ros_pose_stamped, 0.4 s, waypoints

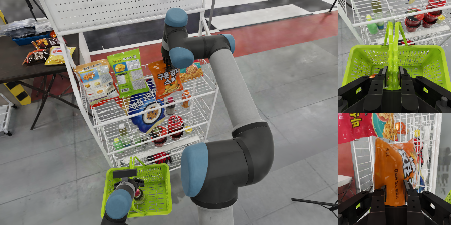R 864 -249 1099, 37 0 -93, -93 0 -37, 27. L 521 47 770, 56 -15 -81, -25 -97 1, 19. Camera 149 -1 1634, 62 -22 -76, -34 -94 0
right_pose: {position: {x: 0.8637, y: -0.2486, z: 1.0992}, orientation: {x: -0.693, y: 0.695, z: -0.134, w: 0.134}}
right_gripper: {position: 0.0269}
left_pose: {position: {x: 0.5209, y: 0.0470, z: 0.7697}, orientation: {x: 0.945, y: -0.117, z: 0.304, w: 0.044}}
left_gripper: {position: 0.0192}

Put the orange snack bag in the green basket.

right_pose: {position: {x: 0.7839, y: -0.2514, z: 1.1555}, orientation: {x: -0.755, y: 0.633, z: -0.109, w: 0.129}}
right_gripper: {position: 0.0001}
left_pose: {position: {x: 0.5208, y: 0.0472, z: 0.7694}, orientation: {x: 0.945, y: -0.117, z: 0.303, w: 0.043}}
left_gripper: {position: 0.0003}
